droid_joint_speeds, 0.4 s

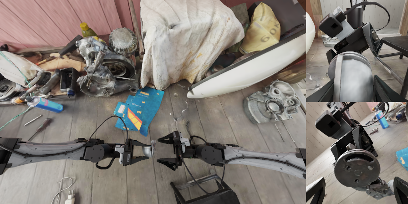R joints 87 76 28 45 -3 35, 12 -27 219, 0 100 -4, 82 -3 -57, 91. L joints -90 74 27 46 0 0, 3 35 226, 0 -100 -1, -100 0 0, 45. Camera 59 -1 713, 34 3 -94, 3 -100 -2

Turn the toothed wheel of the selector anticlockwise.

[0.00, 0.13, 0.10, 0.03, 0.00, 0.00, 0.06, 0.00, 0.00, 0.00, 0.00, 0.00, 0.00, 1.00]
